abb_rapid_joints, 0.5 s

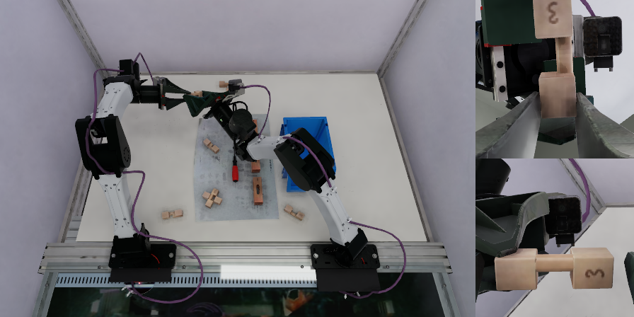R joints 44 135 85 69 3 37, 462 149 211, 72 61 33, 66 -47 -58, 86. L joints 5 125 104 -48 77 -54, 450 176 220, 17 -96 -21, 55 -8 83, 19. Camera -173 1 948, 48 2 -88, 1 -100 -2
T_ROB_R: MoveAbsJ [43.6,135.0,84.9,69.0,3.3,36.9], vmax, fine, tool0;
T_ROB_R: g_MoveTo 86.5;
T_ROB_L: MoveAbsJ [4.7,124.9,104.3,-47.8,77.0,-53.8], vmax, fine, tool0;
T_ROB_L: g_MoveTo 19.0;

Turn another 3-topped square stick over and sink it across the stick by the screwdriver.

T_ROB_R: MoveAbsJ [43.8,135.0,85.0,69.1,3.2,37.0], vmax, fine, tool0;
T_ROB_R: g_MoveTo 23.4;
T_ROB_L: MoveAbsJ [4.8,124.9,104.4,-47.8,76.6,-53.9], vmax, fine, tool0;
T_ROB_L: g_MoveTo 0.0;
